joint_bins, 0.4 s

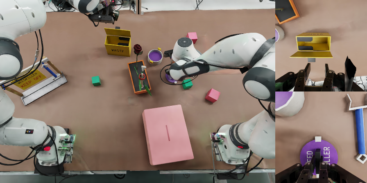R joints 49 22 -13 -133 6 152 19, 409 -224 32, -1 -4 -100, 25 -97 3, 12. L joints -4 26 -32 -90 22 123 146, 639 184 286, 20 -3 -98, 14 99 0, 38. Camera -77 22 1045, 34 0 -94, -1 -100 0

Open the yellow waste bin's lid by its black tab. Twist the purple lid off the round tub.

128 129 128 127 128 131 128 0 127 128 129 128 127 128 128 115
